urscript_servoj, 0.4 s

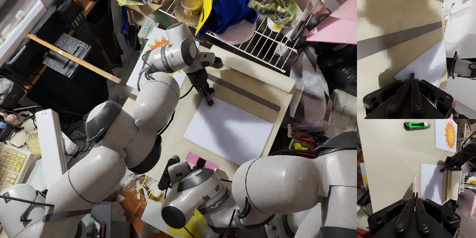R joints 47 5 28 -152 -54 132 59, 197 -69 84, 52 -27 -81, 71 -39 59, 3. L joints 124 -69 -144 -65 -73 93 47, 471 -132 15, -55 -40 -74, -59 -44 68, 0. Camera 3 14 1207, 32 -1 -95, -3 -100 0
servoj([0.8133, 0.0844, 0.4942, -2.6567, -0.9414, 2.3056, 1.0266]) # right
rq_move(246) # right
servoj([2.1659, -1.1982, -2.5130, -1.1421, -1.2666, 1.6153, 0.8128]) # left
rq_move(255) # left

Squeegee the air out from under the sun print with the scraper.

servoj([0.8127, 0.0885, 0.5065, -2.6525, -0.9404, 2.2729, 1.0284]) # right
rq_move(255) # right
servoj([2.1722, -1.2255, -2.5154, -1.1166, -1.2726, 1.6354, 0.8057]) # left
